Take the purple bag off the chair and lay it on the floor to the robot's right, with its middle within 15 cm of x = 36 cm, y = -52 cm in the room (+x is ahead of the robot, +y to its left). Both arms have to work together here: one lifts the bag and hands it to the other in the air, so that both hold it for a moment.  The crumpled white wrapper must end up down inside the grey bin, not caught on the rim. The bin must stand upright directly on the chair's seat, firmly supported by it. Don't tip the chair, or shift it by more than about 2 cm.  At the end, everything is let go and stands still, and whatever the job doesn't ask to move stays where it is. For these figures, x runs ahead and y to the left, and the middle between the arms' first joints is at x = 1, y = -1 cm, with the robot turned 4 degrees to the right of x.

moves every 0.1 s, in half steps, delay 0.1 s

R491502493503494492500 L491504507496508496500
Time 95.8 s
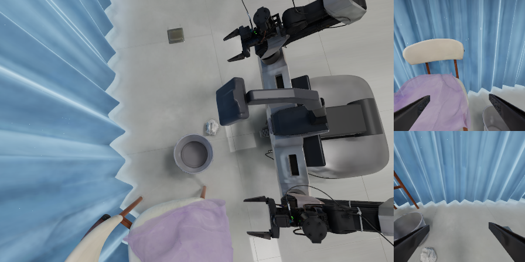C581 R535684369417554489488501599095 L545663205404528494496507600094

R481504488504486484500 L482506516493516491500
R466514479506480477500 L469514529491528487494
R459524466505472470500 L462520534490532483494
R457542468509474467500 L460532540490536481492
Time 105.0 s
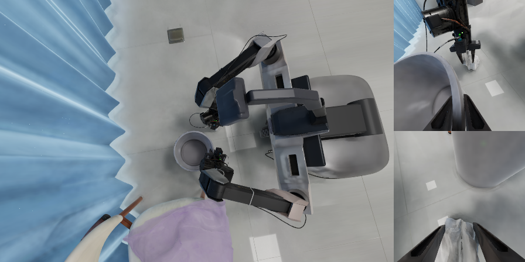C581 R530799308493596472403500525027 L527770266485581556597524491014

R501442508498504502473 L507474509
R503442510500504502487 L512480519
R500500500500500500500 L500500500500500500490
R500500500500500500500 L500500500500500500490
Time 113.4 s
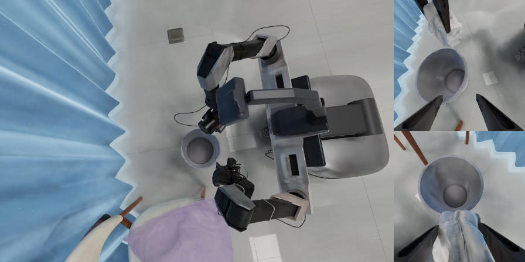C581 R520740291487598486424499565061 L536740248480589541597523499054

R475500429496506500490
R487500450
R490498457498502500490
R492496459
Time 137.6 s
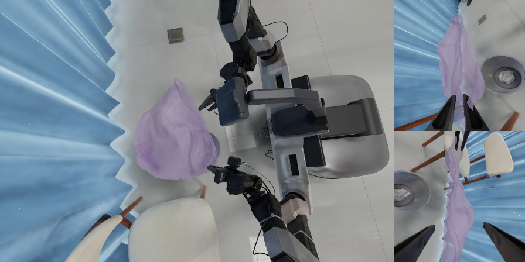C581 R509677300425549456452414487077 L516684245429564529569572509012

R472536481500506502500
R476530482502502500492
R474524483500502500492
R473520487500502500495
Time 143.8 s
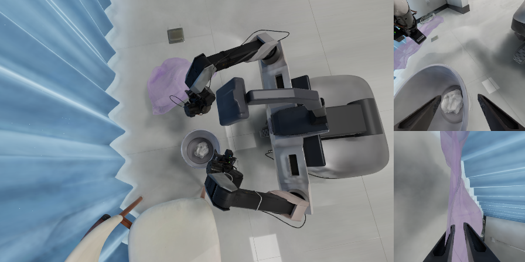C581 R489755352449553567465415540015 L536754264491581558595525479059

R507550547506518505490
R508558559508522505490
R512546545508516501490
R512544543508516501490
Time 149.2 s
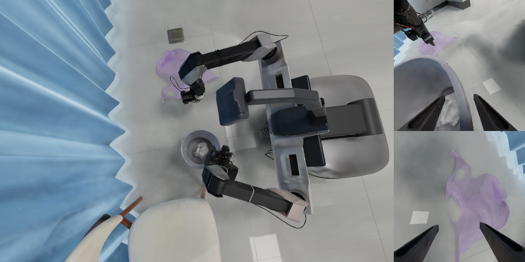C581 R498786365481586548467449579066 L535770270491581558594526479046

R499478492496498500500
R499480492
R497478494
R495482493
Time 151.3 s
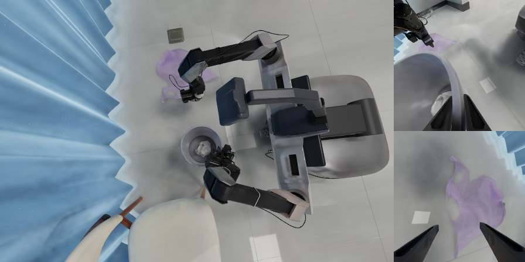C581 R498782364481587546467450580066 L535753270494583556596521480014

L447354523505496509490
L444352523507494509490
L440352520507492511490
L442352516507492511490
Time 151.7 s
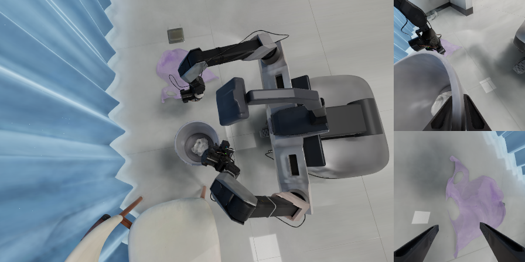C581 R498782364481587546467450580066 L528730272492583555596521482014

L443352510507492509490
L445352507507490507490
L446354499507488509490
L448356493507488509490
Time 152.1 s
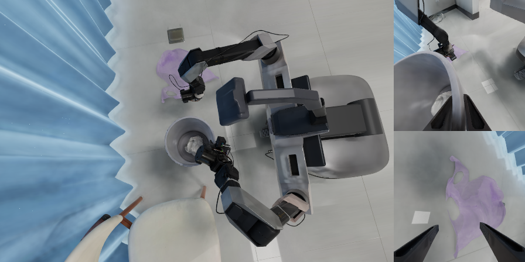C581 R498782364481587546467450580066 L520706273488583554597522488014

L451358483507488507490
L454358479507486507490
L455360467505482507490
L458364462505482507490
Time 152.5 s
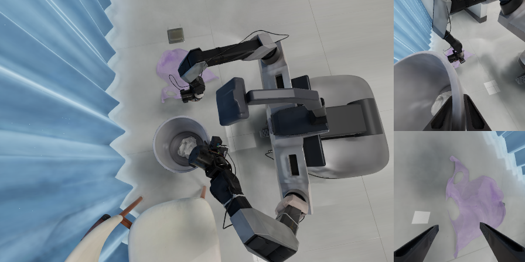C581 R498782364481587546467450580066 L513683268482583553597523497014

L461370448505478507490
L464374440506476505490
L467384424506470505490
L466392416505466507490
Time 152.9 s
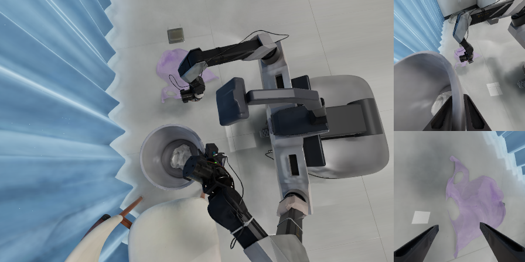C581 R498782364481587546467450580066 L506662257473583549596523513014

L472416419503468506490
L475434425504470504490
L479450428502472502490
L485466452502482504490
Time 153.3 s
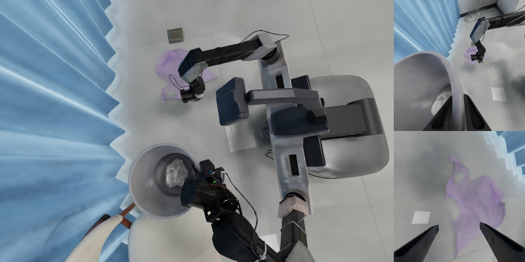C581 R498782364481587546467450580066 L502650244463582544592524531014

L483472450502478504490
L482476436502472502490
L481474432502470502490
L479476428502468504490
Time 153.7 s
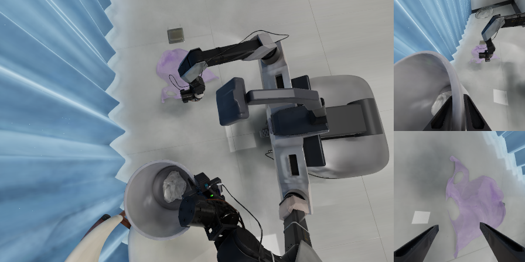C581 R498782364481587546467450580066 L499647234457582538586524545014

L477482423500466504490
L480488434498470504490
L478490434500468504490
L475494431502466504490
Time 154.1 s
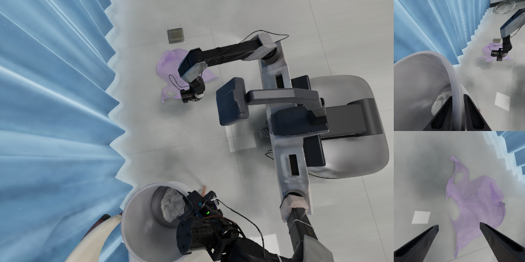C581 R498782364481587546467450580066 L495647223451582531576523561014

L478496436496470504490
L478502436496468504490
L474506435500466504490
L478506440496472502490
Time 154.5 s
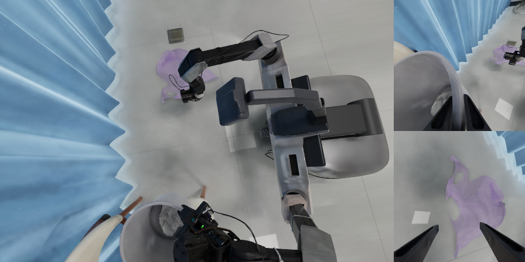C581 R498782364481587546467450580066 L490648211445581519561524576014

L480510440496472502490
L474512435500468502490
L478512438498472502490
L481514446498476500490
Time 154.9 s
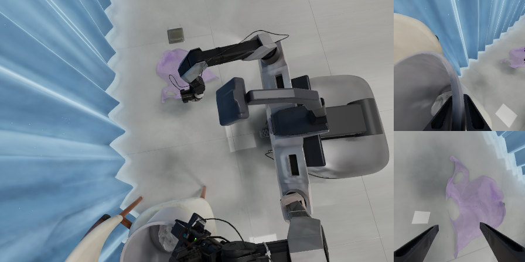C581 R498782364481587546467450580066 L487651200443582508546524586014

L483512452498478502490
L484510456498480502490
L487506467498484502490
L492510479500492502490
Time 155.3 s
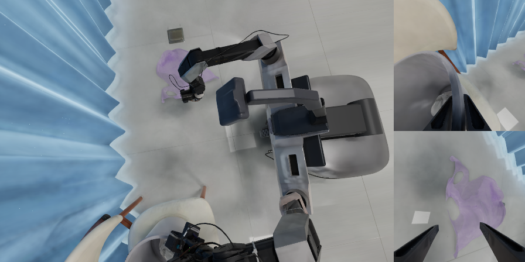C581 R498782364481587546467450580066 L484654192443582500534524591014

L495512489
L499512494
L500504498
L502506498
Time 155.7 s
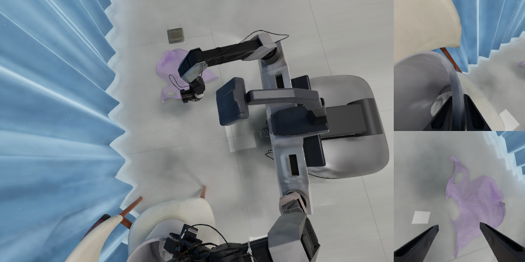C581 R498782364481587546467450580066 L483657191442581499533525591014

L502510498
L502514500
L504518500
L504514500
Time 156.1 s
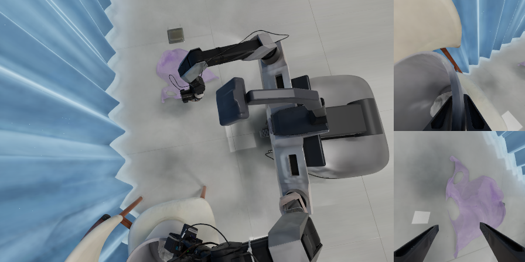C581 R498782364481587546467450580066 L483658190440580498533526591014

L504508500
L504506500
L504506498
L504506498
L504506500
L504506500
L504506500
L502506500
L502504500
L502504498
L502504498
hold
L502502500500500500537
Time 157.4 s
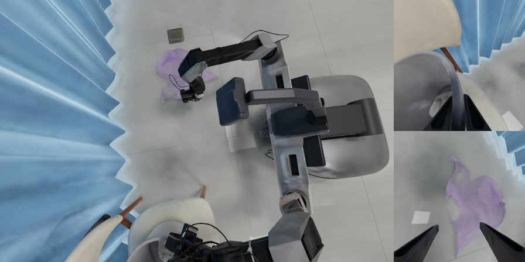C581 R498782364481587546467450580066 L483658190440580499533526591014

L500502500500500500537
L498498500498500502530
L496492502498500502510
L498492502
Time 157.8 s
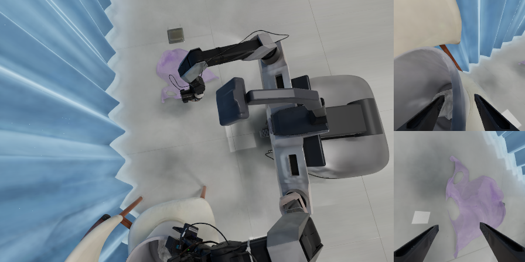C581 R498782364481587546467450580066 L484660190442581498532526591049

L498492502
L498496502
L518470502
L538446502
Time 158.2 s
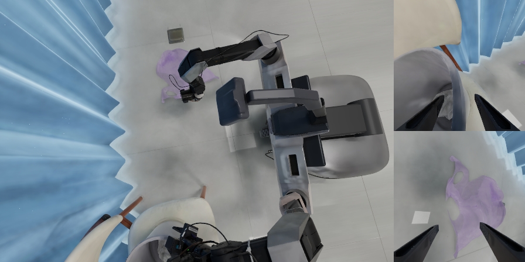C581 R498782364481587546467450580066 L484659191442582499533524591049

L552426499
L556418500
L562418500
L568420499
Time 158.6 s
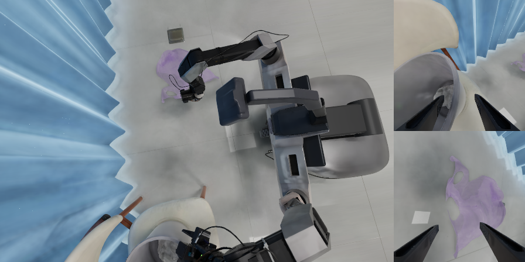C581 R498782364481587546467450580066 L495646192442582502535523591049

L543448492494494503500
L516478485494490501500
L505496490
L500502496
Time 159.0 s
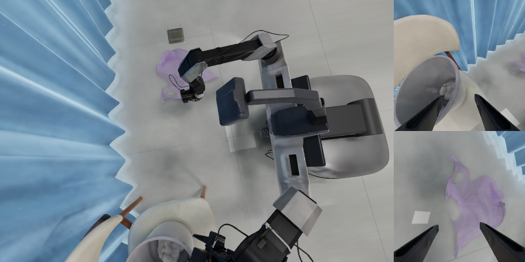C581 R498782364481587546467450580066 L500639192441581499533526591049

hold
hold
hold
hold
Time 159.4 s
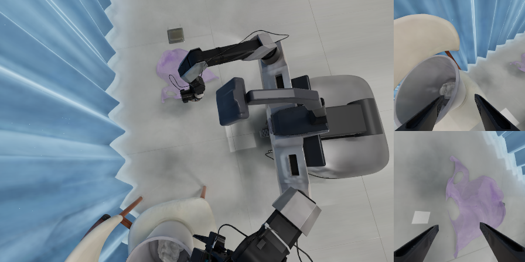C581 R498782364481587546467450580066 L501639192441581498532526591049

hold
hold
hold
hold
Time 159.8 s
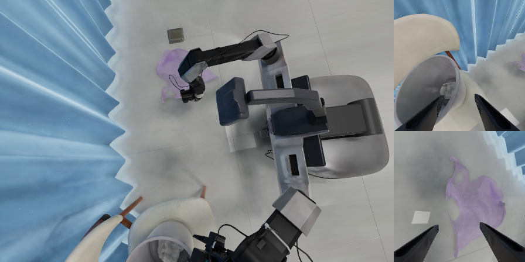C581 R498782364481587546467450580066 L500639191441581498532526591049

hold
hold
hold
hold
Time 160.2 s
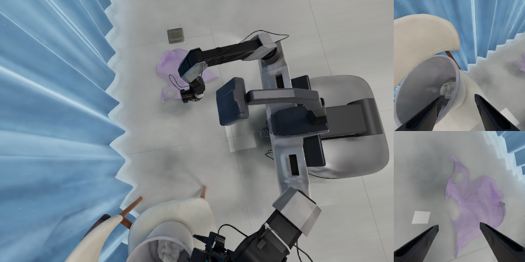C581 R498782364481587546467450580066 L500639191441581498532526591049

hold
hold
hold
hold
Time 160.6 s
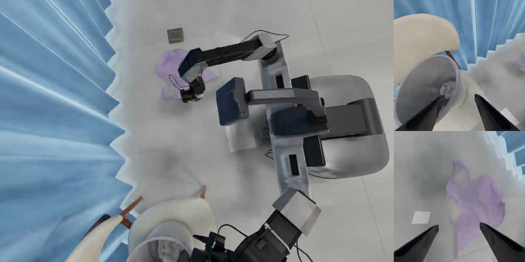C581 R498782364481587546467450580066 L500639191441581498532526591049

done
